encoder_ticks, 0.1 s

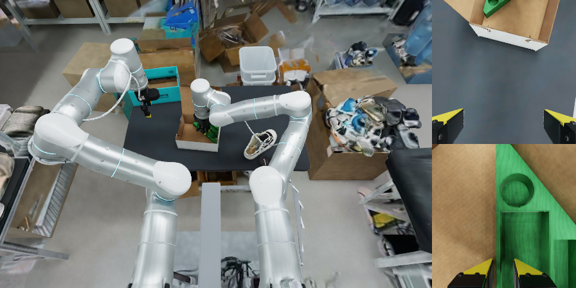R joints -21 31 0 113 -87 20 129, 742 77 37, 0 0 -100, 70 -72 0, 21. L joints 127 86 8 96 54 14 -11, 739 392 270, 0 0 -100, -99 -12 0, 85. Camera -117 -18 1266, 53 2 -85, 0 -100 -2
1808,2404,2052,3336,1055,2274,3515,21,3488,3024,2134,3139,2660,2205,1918,85

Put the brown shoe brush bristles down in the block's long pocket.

1812,2408,2078,3337,1064,2251,3512,22,3488,3024,2134,3139,2660,2205,1918,85
